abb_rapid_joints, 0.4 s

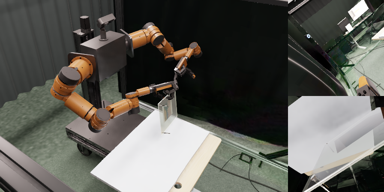R joints 150 -84 17 67 -53 -25 -100, 487 35 252, 36 -3 -93, -86 -40 -32, 0, tips -101 -88 133, -88 -100 135, -55 -95 107, -37 -90 43, -19 -109 35. L joints -71 -54 -152 94 -108 -125 -16, 433 510 181, 93 1 -37, 1 -100 0, 151, tips -94 46 167, -183 208 115, -159 232 111, -37 91 43, -19 109 35. Camera 1210 -1358 1351, -46 68 -56, 83 56 0
T_ROB_R: MoveAbsJ [150.1,-84.2,16.8,66.8,-53.2,-24.7,-99.7], vmax, fine, tool0;
T_ROB_R: g_MoveTo 0.0;
T_ROB_R: Set_thumb [-101.3,-88.2,132.5];
T_ROB_R: Set_index [-87.7,-99.5,135.4];
T_ROB_R: Set_middle [-55.3,-94.6,107.5];
T_ROB_R: Set_ring [-37.2,-90.3,42.8];
T_ROB_R: Set_little [-19.3,-109.4,34.6];
T_ROB_L: MoveAbsJ [-70.7,-54.0,-152.4,93.8,-107.9,-124.9,-16.3], vmax, fine, tool0;
T_ROB_L: g_MoveTo 151.0;
T_ROB_L: Set_thumb [-94.1,46.0,166.9];
T_ROB_L: Set_index [-183.4,207.8,114.9];
T_ROB_L: Set_middle [-159.4,231.5,111.0];
T_ROB_L: Set_ring [-37.1,90.8,42.9];
T_ROB_L: Set_little [-18.7,109.3,34.7];

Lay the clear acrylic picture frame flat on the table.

T_ROB_R: MoveAbsJ [149.2,-85.4,18.8,66.1,-52.6,-22.8,-103.3], vmax, fine, tool0;
T_ROB_R: Set_thumb [-100.8,-88.5,132.1];
T_ROB_R: Set_index [-88.0,-99.7,134.7];
T_ROB_R: Set_middle [-55.5,-95.1,108.3];
T_ROB_R: Set_little [-19.4,-109.6,34.4];
T_ROB_L: Set_index [-183.0,207.5,115.5];
T_ROB_L: Set_middle [-159.1,231.3,111.4];
T_ROB_L: Set_ring [-37.5,91.0,42.2];
T_ROB_L: Set_little [-18.9,109.4,34.3];
